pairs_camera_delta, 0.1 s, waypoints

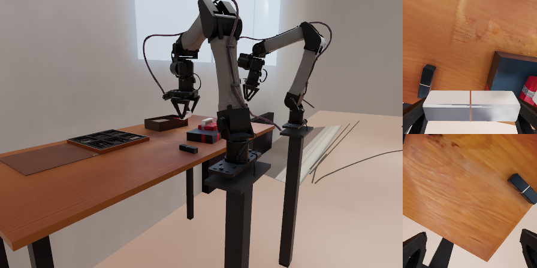R 236 -186 1298, -24 94 24, 5 -24 97, 89. L -59 -80 985, -2 96 28, 33 -26 91, 79. Camera 287, 0 -97 -24

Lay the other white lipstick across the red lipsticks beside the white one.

R: position x=+0 y=-1 z=+0 rotation rx=-0.1 ry=-0.2 rz=+0.0 grip=+1 | L: position x=+105 y=-22 z=+94 rotation rx=-2.0 ry=+8.3 rz=+1.2 grip=-7
